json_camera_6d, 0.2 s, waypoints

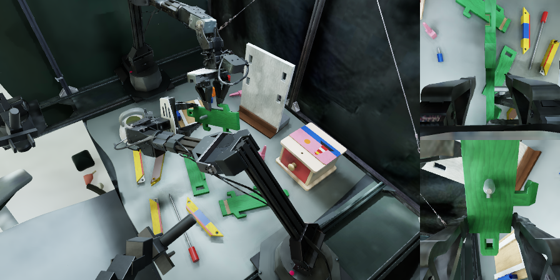R -42 -81 884, 73 -31 61, 11 93 34, 51. L 13 -102 820, 11 93 35, -72 31 -62, 37. Camera 794, -1 -65 -76
{"right": {"position": [-0.042, -0.081, 0.884], "rotation": [0.676, 0.186, -0.713, 0.106, 0.933, 0.344], "gripper": 0.051}, "left": {"position": [0.013, -0.102, 0.820], "rotation": [0.684, 0.187, -0.705, -0.721, 0.314, -0.617], "gripper": 0.037}}

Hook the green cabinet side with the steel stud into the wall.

{"right": {"position": [-0.042, -0.080, 0.884], "rotation": [0.676, 0.186, -0.713, 0.106, 0.933, 0.344], "gripper": 0.009}, "left": {"position": [0.014, -0.108, 0.818], "rotation": [0.682, 0.177, -0.709, -0.723, 0.307, -0.619], "gripper": 0.037}}
